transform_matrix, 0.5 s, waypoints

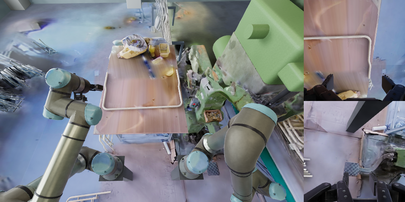R -80 -583 22, 22 10 -97, 96 17 23, 40. L 375 333 474, 50 -1 -87, 1 100 -1, 87. Camera -132 -12 1122, 54 0 -84, -1 -100 -1
right matrix: -0.190 0.958 0.216 -0.080 0.980 0.172 0.100 -0.583 0.059 0.231 -0.971 0.022; gripper: 0.040
left matrix: -0.866 0.014 0.499 0.375 0.009 1.000 -0.012 0.333 -0.499 -0.006 -0.866 0.474; gripper: 0.087

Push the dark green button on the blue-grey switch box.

right matrix: -0.469 0.835 0.287 -0.126 0.877 0.402 0.261 -0.694 0.103 0.374 -0.922 -0.075
